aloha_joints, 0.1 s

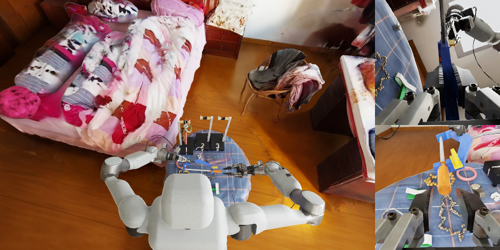R joints -21 14 -50 82 65 32 -70, 340 -230 180, 5 95 -31, 100 -6 -4, 31. L joints -1 -53 80 -67 -108 28 68, 398 -27 180, -23 -97 -4, -28 3 96, 10. Camera -100 -13 1442, 53 2 -84, 2 -100 -1
[-0.026, -0.922, 1.391, -1.176, -1.887, 0.489, 1.178, 0.10, -0.358, 0.239, -0.871, 1.424, 1.134, 0.562, -1.218, 0.31]

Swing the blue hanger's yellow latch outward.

[-0.026, -0.922, 1.391, -1.176, -1.887, 0.489, 1.178, 0.00, -0.360, 0.244, -0.873, 1.441, 1.122, 0.560, -1.192, 0.32]
